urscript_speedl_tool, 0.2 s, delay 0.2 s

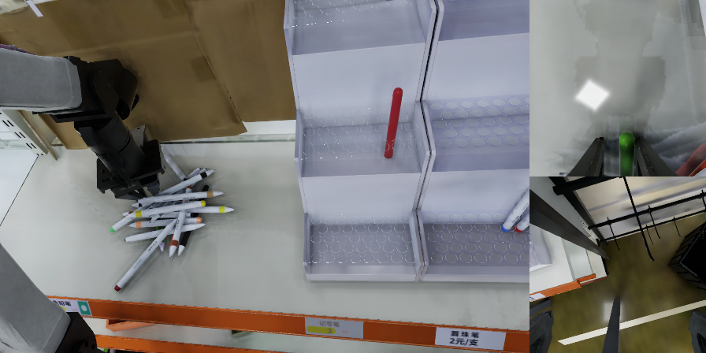R 415 248 66, 16 89 42, 92 2 -39, 90. L -296 539 367, -1 100 -1, 96 1 27, 20. Camera 550, -14 81 57, 98 18 0

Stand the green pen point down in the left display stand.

speedl(in_tool([0.000, 0.000, 0.000, 0.00, 0.00, 0.00]), a=5) # right
rq_move(0) # right
speedl(in_tool([0.002, -0.001, 0.000, 0.00, 0.00, 0.00]), a=5) # left
rq_move(201) # left
